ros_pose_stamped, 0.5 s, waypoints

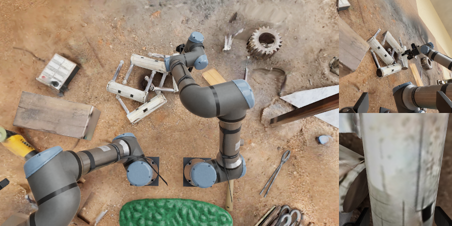R 604 -29 25, -29 30 -91, 8 -94 -34, 87. L -14 602 478, 69 -56 -47, 4 -61 79, 88. Camera 80 3 1257, 21 1 -98, 2 -100 -1
right_pose: {position: {x: 0.6040, y: -0.0287, z: 0.0253}, orientation: {x: -0.975, y: -0.066, z: 0.136, w: 0.163}}
right_gripper: {position: 0.0870}
left_pose: {position: {x: -0.0142, y: 0.6017, z: 0.4776}, orientation: {x: 0.837, y: 0.182, z: 0.323, w: 0.403}}
left_gripper: {position: 0.0876}

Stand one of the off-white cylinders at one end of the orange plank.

right_pose: {position: {x: 0.6028, y: -0.0278, z: 0.0227}, orientation: {x: -0.975, y: -0.066, z: 0.138, w: 0.164}}
right_gripper: {position: 0.0476}
left_pose: {position: {x: -0.0143, y: 0.6019, z: 0.4776}, orientation: {x: 0.837, y: 0.182, z: 0.324, w: 0.403}}
